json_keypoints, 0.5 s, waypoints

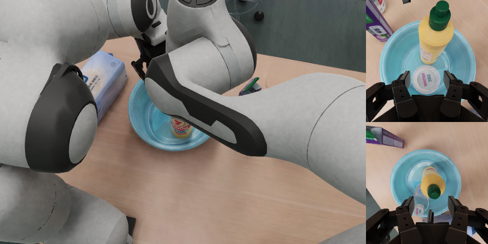R 341 96 282, 2 7 -100, -92 39 1, 55. L 403 154 191, -28 -31 -91, -76 65 1, 55. Camera -59 11 1061, 37 8 -92, 21 -98 0
{"right": {"points": [338.6, 87.6, 401.2, 375.9, 81.0, 281.3, 306.8, 110.6, 281.7]}, "left": {"points": [436.1, 191.9, 300.4, 374.3, 178.7, 191.7, 431.6, 130.2, 190.9]}}

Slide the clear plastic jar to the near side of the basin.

{"right": {"points": [365.3, 15.4, 433.5, 406.6, 15.4, 312.1, 319.4, 38.9, 316.1]}, "left": {"points": [434.9, 191.7, 331.0, 374.8, 179.1, 221.3, 432.2, 130.5, 221.2]}}
